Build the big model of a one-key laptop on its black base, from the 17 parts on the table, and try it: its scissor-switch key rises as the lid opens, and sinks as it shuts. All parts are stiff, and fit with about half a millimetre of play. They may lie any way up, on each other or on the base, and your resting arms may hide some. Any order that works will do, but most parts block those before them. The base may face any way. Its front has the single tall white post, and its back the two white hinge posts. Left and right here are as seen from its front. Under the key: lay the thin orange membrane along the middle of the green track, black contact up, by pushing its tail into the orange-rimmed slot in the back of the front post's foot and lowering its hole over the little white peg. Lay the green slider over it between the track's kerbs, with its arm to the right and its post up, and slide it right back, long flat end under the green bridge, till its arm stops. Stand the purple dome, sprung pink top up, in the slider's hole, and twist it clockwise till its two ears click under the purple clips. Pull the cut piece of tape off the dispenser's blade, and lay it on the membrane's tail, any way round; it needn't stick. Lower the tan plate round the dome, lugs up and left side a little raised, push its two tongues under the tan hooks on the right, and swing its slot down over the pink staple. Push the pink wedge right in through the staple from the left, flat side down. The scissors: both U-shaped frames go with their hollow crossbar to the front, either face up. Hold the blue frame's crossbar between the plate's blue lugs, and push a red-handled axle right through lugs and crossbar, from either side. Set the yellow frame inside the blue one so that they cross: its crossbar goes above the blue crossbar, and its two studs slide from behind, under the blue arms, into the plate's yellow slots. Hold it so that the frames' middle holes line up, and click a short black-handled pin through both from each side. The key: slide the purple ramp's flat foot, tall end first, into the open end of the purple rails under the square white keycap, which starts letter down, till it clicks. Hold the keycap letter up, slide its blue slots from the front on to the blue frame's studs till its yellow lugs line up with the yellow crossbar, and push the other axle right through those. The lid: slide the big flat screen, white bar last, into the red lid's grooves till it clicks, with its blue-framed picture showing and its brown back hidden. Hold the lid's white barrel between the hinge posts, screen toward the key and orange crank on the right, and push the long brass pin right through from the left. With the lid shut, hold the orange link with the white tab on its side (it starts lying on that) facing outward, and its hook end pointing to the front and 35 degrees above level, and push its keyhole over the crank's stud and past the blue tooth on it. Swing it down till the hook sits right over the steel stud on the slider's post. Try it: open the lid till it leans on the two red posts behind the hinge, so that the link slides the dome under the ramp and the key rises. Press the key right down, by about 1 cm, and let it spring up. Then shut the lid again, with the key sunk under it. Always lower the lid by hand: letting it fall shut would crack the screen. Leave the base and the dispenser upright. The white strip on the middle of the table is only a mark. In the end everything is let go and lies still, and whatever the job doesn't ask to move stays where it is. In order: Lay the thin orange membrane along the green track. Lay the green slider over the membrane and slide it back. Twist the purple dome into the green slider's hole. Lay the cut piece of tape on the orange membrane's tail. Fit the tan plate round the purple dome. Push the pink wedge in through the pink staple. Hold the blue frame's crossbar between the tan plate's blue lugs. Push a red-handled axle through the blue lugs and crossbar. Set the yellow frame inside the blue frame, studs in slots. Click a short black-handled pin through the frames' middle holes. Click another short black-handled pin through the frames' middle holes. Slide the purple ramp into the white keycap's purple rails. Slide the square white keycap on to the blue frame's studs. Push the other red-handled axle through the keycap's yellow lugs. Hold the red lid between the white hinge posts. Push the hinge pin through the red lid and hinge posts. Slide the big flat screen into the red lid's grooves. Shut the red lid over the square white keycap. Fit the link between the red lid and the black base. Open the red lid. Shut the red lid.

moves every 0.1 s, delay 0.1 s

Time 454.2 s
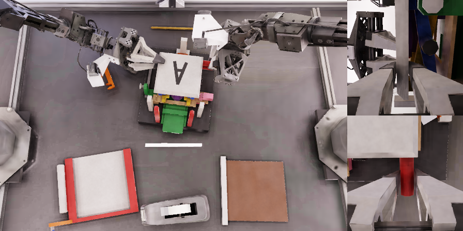C573 R533684339464593507513498599013 L501679338593500462499600498012

R502499500
R502499500
R502499500
R502498501
R502499500
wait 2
R498498500
R496499500
R492498502
R490499502
R489500502
R487499501
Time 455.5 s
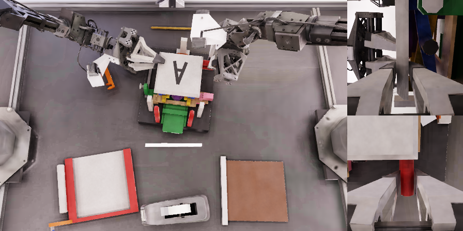C573 R532684340465593506512498599013 L501679338593500462499600498012

R490500501
R492499500
R494500500
R494498500
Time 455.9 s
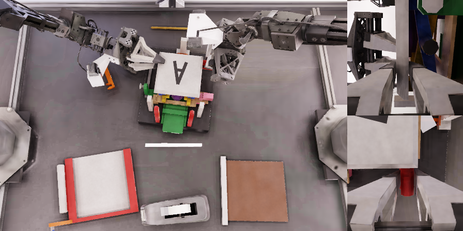C573 R531684340465593506512498599013 L501679338593500462499600498012

R495499501
R494499500
R495499500
R495499501
R495499501
R495500500
R495499501
R495500500
R495499500
R495500500
R495499501
R494499501 L501500500
R492499500 L502500500
R492499501 L502500500
R492500501 L503501501
R491499501 L504500500
R491500500 L504500501
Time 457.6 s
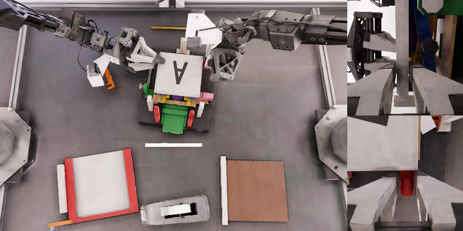C573 R530684340465594506512498599013 L501679338593500463499600497012

R491499501 L504500500
R490500501 L504500500
R490499500 L504500500
R491499501 L504499500
R490499500501501503490 L504500500
R491498500 L504500500
R491499500 L504499499
R490498500 L504500500
R490499500 L503499499
R491499501 L503500499
R491498501501501503490 L504499499
R491498500 L504499500
R491499501 L504499499
R490498500 L504499500
R490499500 L504499499
R490498501501501503490 L504499499
R490499500 L504499499
R490499500 L504499500
R490498500501501503490 L503499500
R493498500 L503499500
R496499500 L502499499
R496498500501501503490
R499499500 L501500499
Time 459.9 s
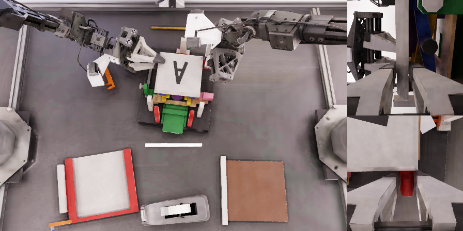C573 R530684340466594506512498599013 L502679338593500462499600497012

R502499500
R502499499 L500499501
R502499500
hold
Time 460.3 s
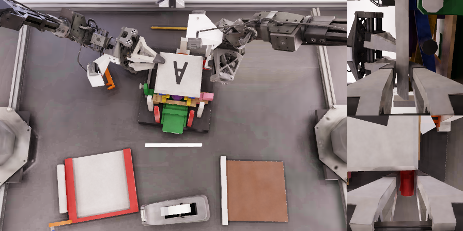C573 R530684340464593507512497599013 L502679338593500462499600497012

R502499499
R501499499
R501498499
hold
R501498499
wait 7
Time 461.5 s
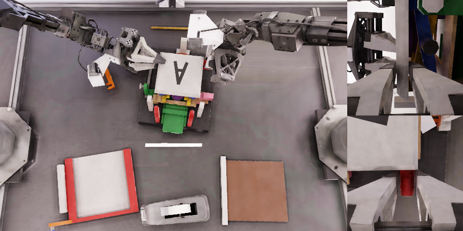C573 R531684340464593507513497599013 L502679338593500462499600498012

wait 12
R501500501500500500514 L500501500499500500514
R500500501500500500511 L500500500499500500510
R500501501500500500509 L500500499499500500508
R501504499
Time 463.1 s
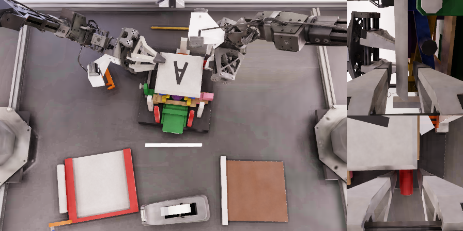C573 R530683340462592508513497599023 L502679337593500462499600497021

R501505500
R502505500
R502506499
R501506499
R502506499
R502505500
R501505500
R501505500
R502506499
R502506499
R502506500
R502506499
R502506499
R502506499
R502506500
R507499499499500497500 L494500506501500502500
R512493498499499496500 L487501512501500504500
R515485506 L482495516501499507500
R516481512500499499500 L478487519502499508500
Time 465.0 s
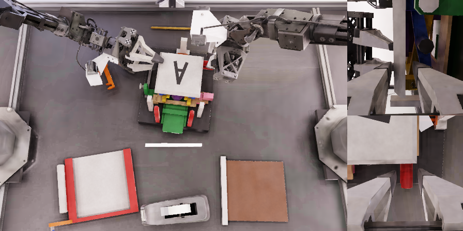C573 R533679340464593508513497599023 L499680339592504461494600496021

R513492526503497501500 L481479510503499509500
R508504536504496503500 L485475502504499509500
R505511536504497503500 L490477497503499508500
R505516537504498503500 L494486494505496507500
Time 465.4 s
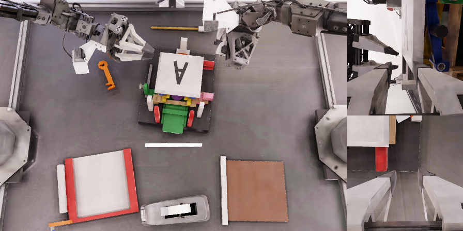C573 R537676350460591511509492599023 L494672341591514462484599498021

R504517538504497503500 L496494493508493506500
R504517537503497502500 L499498491509492506500
R505518538503498502500 L498500486511491506500
R505518540504497503500 L495503480513490507500
